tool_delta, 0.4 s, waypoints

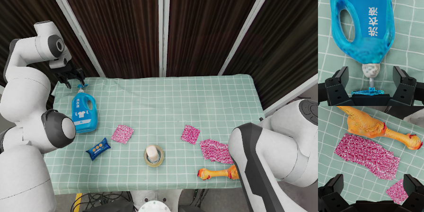R 312 649 135, 0 100 0, -93 0 -36, 85. L -477 795 507, 7 93 -36, -98 0 -19, 64. Camera 890, -2 90 43, 100 2 0

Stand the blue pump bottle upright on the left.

R500500500500500500501 L481502542500499499499
